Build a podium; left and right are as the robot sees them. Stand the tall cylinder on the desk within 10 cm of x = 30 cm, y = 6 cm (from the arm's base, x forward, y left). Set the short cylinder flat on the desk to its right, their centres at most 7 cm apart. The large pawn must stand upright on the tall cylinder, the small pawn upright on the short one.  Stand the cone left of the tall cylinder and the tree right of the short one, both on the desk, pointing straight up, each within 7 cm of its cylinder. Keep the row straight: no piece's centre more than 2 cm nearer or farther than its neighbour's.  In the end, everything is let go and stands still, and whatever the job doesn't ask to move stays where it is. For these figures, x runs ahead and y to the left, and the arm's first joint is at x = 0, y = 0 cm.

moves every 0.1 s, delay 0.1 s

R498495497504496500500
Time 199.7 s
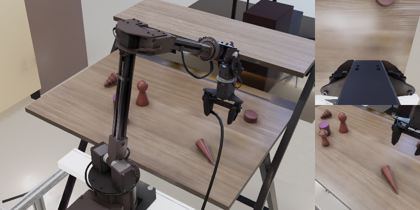C536 R537653449496600492418501557050

R493491493508493500500
R494491492512491498500
R494495491513489498500
R493498491513488498500
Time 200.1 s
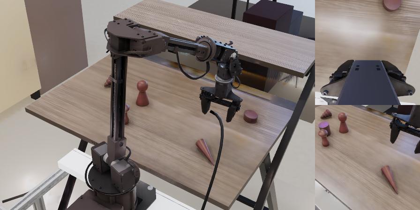C536 R536651449497600505411495545050

R492499491513488498500
R493500491513489499500
R494501491513489499500
R495503490513489498500
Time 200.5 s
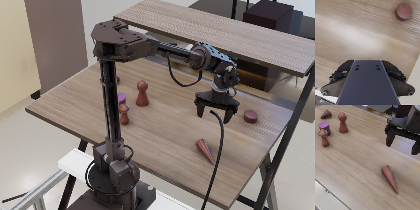C536 R533651447497597524403491524050

R494504490513489499500
R493507491512488501500
R492509491512488502500
R492509491512489502500
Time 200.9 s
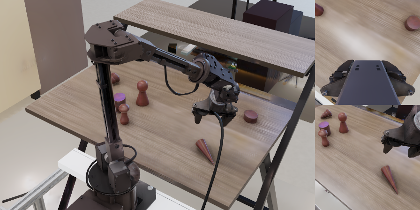C536 R531652444492591542400491502050

R494509492513489501500
R494509493513488501500
R493510493513488502500
R493509493513488502500
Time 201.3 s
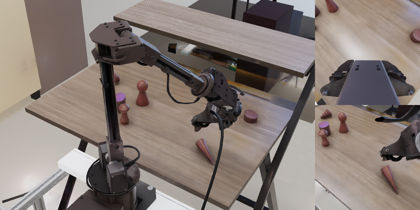C536 R530654442486581556402497481050

R494510494512489503500
R494508496507494503500
R496507497503497503500
R496507499503497502500
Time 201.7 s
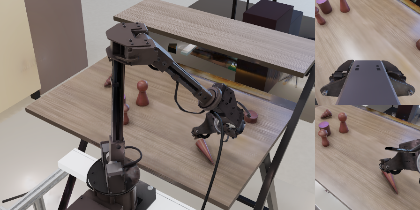C536 R529657441479574564405501468050

R496509499504497503500
R496509498503497503500
R495506498502498503500
R496502499
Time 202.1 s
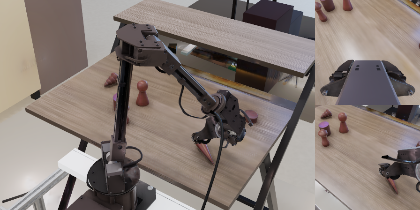C536 R529660441476571566407502464050

R496501499
R496501499
R496501500
R496501500
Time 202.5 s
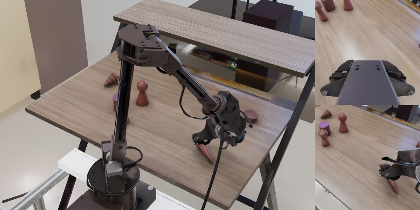C536 R529660441475571566407502463050

R497501500
R498500500
hold
hold
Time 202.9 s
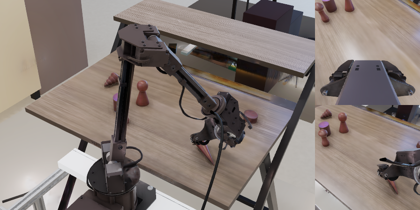C536 R528660441474570567407501463050

hold
R500506500499500499500
R500511500
R500512501
R500508501
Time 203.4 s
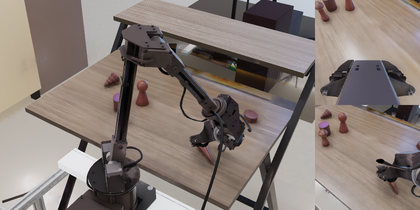C536 R527662441474570567407500463050

R500507501
R500507501
R500509501
R500506501
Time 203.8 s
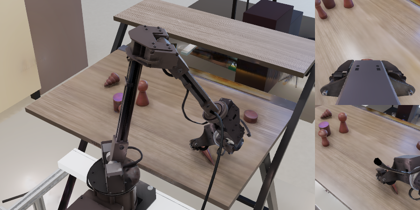C536 R528665441474570567407500464050

R500506501
R500507501
R499506500
R499503501
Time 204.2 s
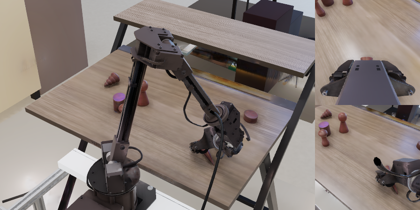C536 R528667441474570567407500464050

R500501501
hold
R500501501499499499460
R500501501499499499460
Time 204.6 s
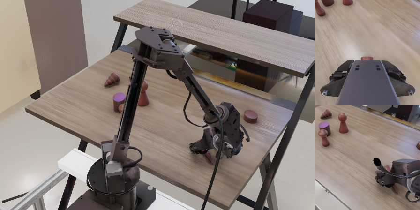C536 R528667440474570567407500464043

R500501501499499499463
R500500501500499499479
R500500501500499499479
R500500500499499499479
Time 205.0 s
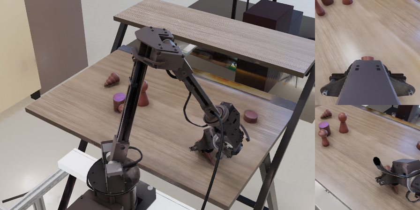C536 R528667441474570567407500464021

hold
hold
R498492504498498496490
R496483507496495493490
R494484510494492489490
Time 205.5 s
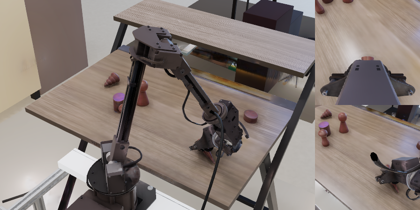C536 R527666442475572564408503461021

R495489510492491485490
R494493511492490484490
R494494512493490484490
R494495511492490485490
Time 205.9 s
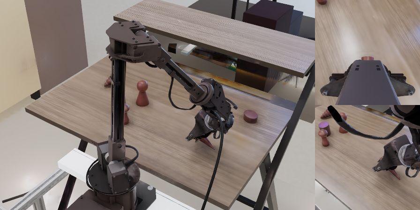C536 R526663446484583553416516449021

R494494511492490485490
R493494511493490485490
R493495511493490485490
R492496511492490485490
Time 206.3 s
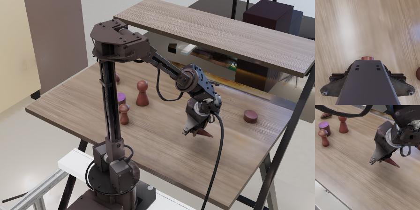C536 R524662450497591540428526435021

R492497511492490485490
R491497511493490485490
R490497510493490485490
R490499510492489485490
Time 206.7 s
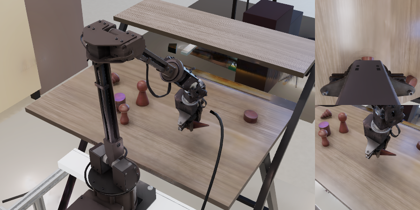C536 R521661454513595529444531423021

R491502510491489486490
R491500511491490486490
R493497512492490485490
R492499511491490485490
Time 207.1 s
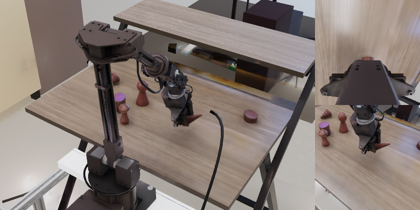C536 R518661458530593521463532413021

R493500510491491485490
R493501511491491485490
R494502510491491485490
R494502510491491484490
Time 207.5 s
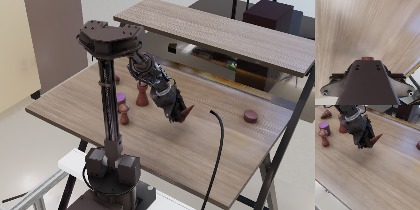C536 R515661463547587516482527405021

R495502511491491484490
R495502511491491484490
R496502511492492484490
R496503511491491484490
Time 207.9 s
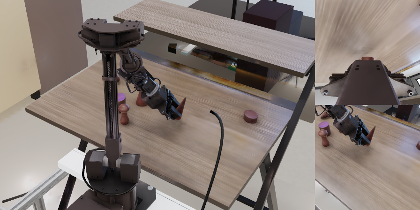C536 R513662467563577514501517401021

R496503512491491484490
R497505509494494487490
R498506507496496491490
R500506505497498492490
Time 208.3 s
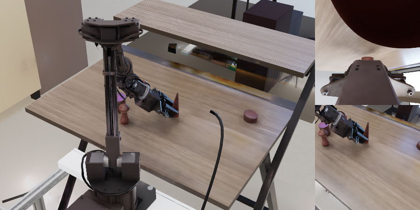C536 R511664471574566515515504401021

R501503503499499494490
R501504501499500497490
R502504500
R502506499
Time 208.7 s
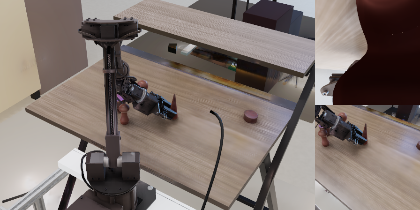C536 R510667472577562515519501402021

R502504500501501499490
R502502500
R502501499
R502501499
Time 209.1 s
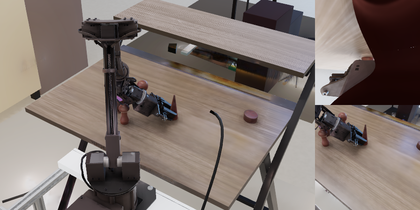C536 R510667472578561515519501402021

R502501499
R503501498
R502501499
R502501499
R502501499
R502501499
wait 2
R500500499500500500530
R500500500500500500530
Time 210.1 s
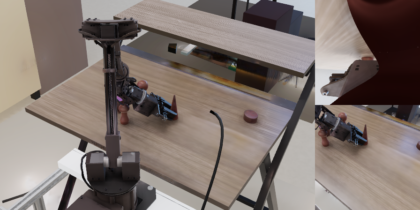C536 R510667472578561515518501402024

R500500500499500500524
R499498501500499500505
R500498501
hold
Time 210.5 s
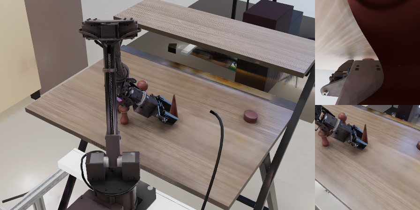C536 R510668472578561514518500402049

R499498501
R495489497
R491479494499500500500
R483466497500496500500
R475458501501491499500
R467458513502487499500
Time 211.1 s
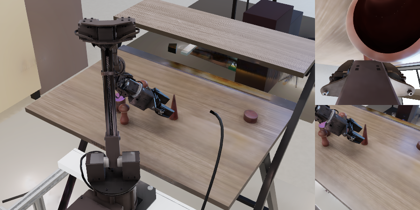C536 R506659472577562517521500402049

R462461524503485499500
R465476529502487499500
R469489529501489499500
R475496525499490498500
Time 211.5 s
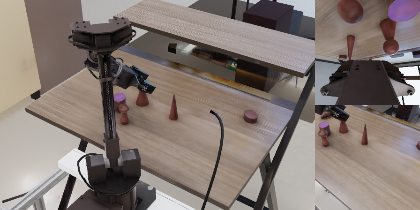C536 R493647480573560533539503408049

R477501525498490498500
R476503528499489499500
R476504531500488499500
R484504519500492498500
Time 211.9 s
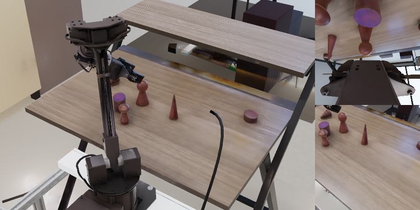C536 R485647491569560541550502413049

R484504519499492498500
R480506526499490499500
R477507530500489499500
R477509529499490498500
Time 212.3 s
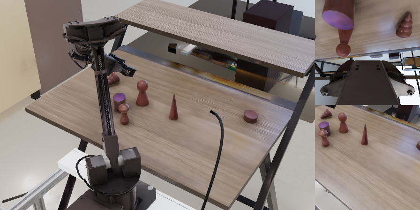C536 R479648500564559549560502420049

R477510529499490498500
R478509527500490499500
R487507516500493499500
R490509512499496499500
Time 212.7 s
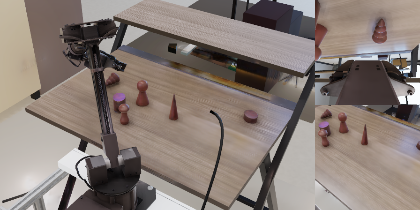C536 R471651511558558557569502427049

R491510512499497499500
R490512511499497499500
R490510509
R493506505
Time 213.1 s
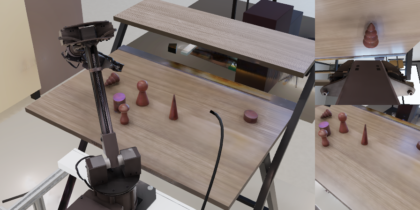C536 R469654516557558558571501429049

R496506501
R497508499
R497509499
R498509499
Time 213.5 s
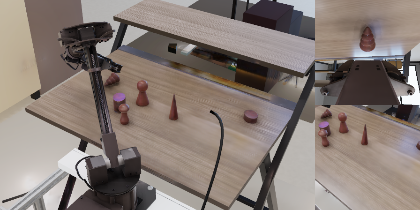C536 R468656517557558559572500430049

R498509499
R498508499
R498506498
R498504498
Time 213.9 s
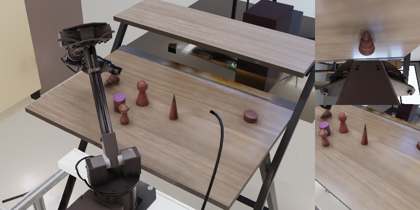C536 R468658517557558559572501430049

R498503499
R498502499
R498502499
R498502499
R498501499
hold
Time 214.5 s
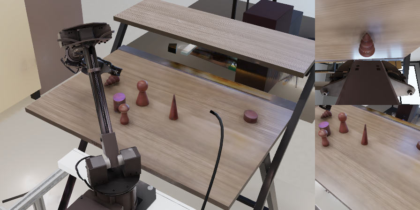C536 R467659517556558559572500431049

hold
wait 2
R504508500500502500500
R505512501
R507514500499502500500
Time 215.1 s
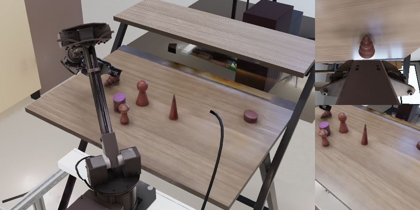C536 R467660516557557559572501430049

R507509500
R505507500
R504507500
R504508500
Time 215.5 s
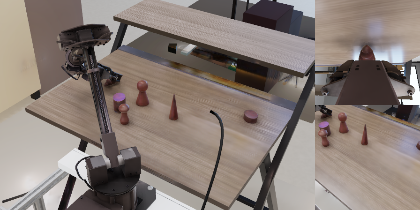C536 R467664516557558559571501430049

R504508500
R504508500
R504508500
R504504501
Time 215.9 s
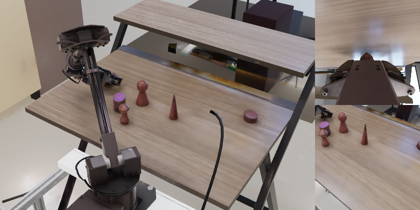C536 R467667516557558559572500430049

R504501501
R504500501
R504500501
R504499501
R504500501
R503500501
R503500500
R503500500
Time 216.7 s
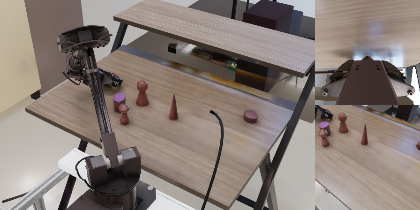C536 R468668516557558558571500430049

hold
hold
hold
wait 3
R499500500500500500460
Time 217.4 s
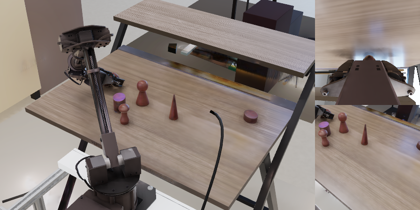C536 R469668516558558558571500429049

R498500499500500500460
R499500500500500500464
R500501499500500500467
R500500500500500500467
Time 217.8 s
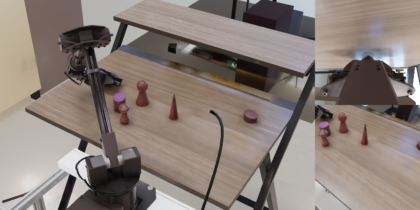C536 R469668516558558558571500429033

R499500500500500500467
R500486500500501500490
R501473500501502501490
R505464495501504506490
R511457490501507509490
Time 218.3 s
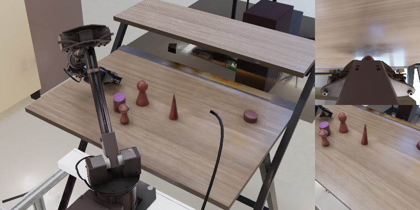C536 R468665516557560556570501429033

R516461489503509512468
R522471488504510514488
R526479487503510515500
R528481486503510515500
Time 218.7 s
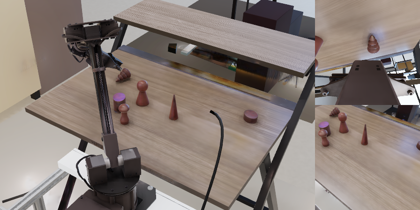C536 R473652512551568552559516421000

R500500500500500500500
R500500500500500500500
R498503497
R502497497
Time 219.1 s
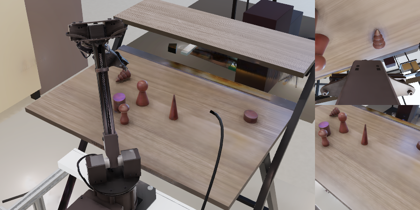C536 R476651510549571550555520419000

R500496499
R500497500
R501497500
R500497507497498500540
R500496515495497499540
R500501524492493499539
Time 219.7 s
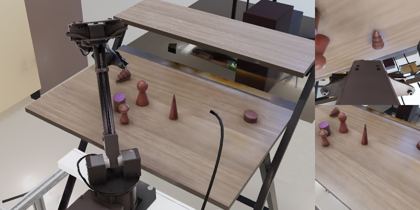C536 R475649511546573550557519420021

R501511523488491499519
R503511516491495499507
R506511511493496499500
R505511510493495499500
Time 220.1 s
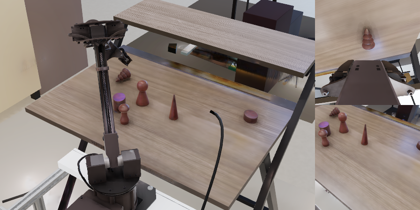C536 R474651519541578547566510425049

R506511510493496499500
R506510508493497499500
R506507505495498499500
R504508503497499499500
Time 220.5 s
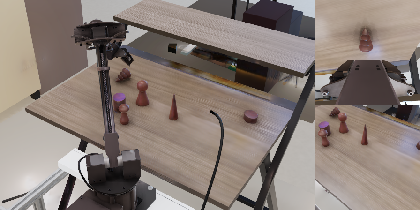C536 R475654522539581544570504429049

R503508502498499499500
R502509502
R502509502499498500500
R502507502
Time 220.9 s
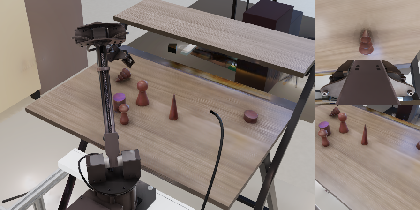C536 R475657523539582542571502430049

R503504502
R503504500
R503502500
R502502500
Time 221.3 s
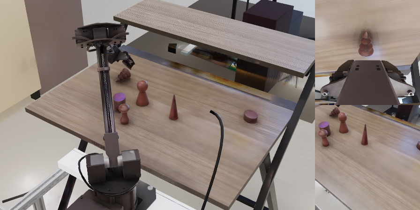C536 R476658523539582542572502430049

R502501501
hold
hold
hold
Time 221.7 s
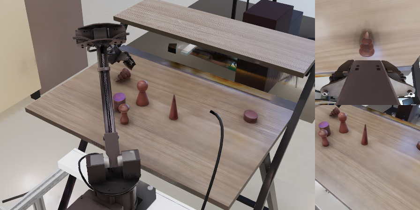C536 R476658523539582542572501430049

hold
R498508500500502500500
R496514500501503499500
R496514500
R496512498
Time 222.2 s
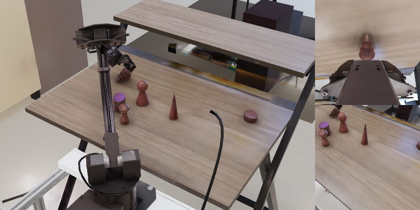C536 R477661524540582541570501429049

R497509498499500500500
R496508498
R497510497
R497508497
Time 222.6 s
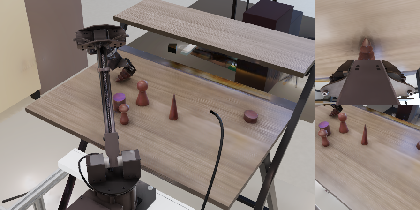C536 R477664524540582541570501429049

R497508498
R498509499
R497506499
R497504498
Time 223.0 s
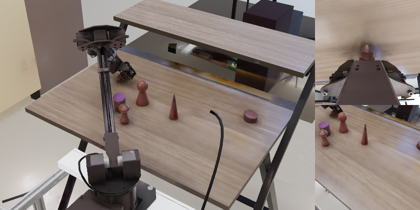C536 R476667524540582541570501429049

R497501499
R498501499
R497501499
R497501499
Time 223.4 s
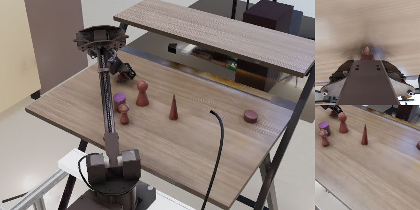C536 R477667523540582541570501429049

R497501499
R497500499
R498500499
hold
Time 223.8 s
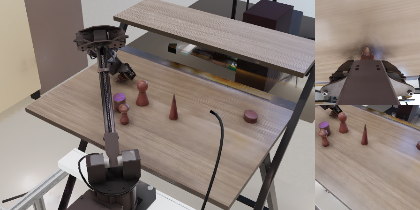C536 R476668523540582540570501428049

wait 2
R500502500
R499504500
R499504500
R499503500
